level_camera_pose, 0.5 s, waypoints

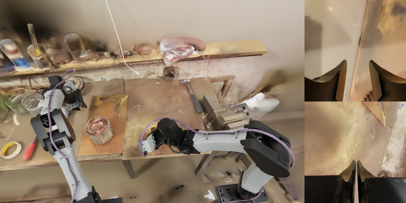R -19 713 396, -69 56 46, -27 -79 56, 3. L -437 744 573, 8 86 51, 95 -23 23, 40. Camera 807, -2 78 63, 100 3 0
R495678349431556546473421556003 L391686393508586551595477523040

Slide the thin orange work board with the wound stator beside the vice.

R467685333421558521444418512002 L392690395508586551595477523040
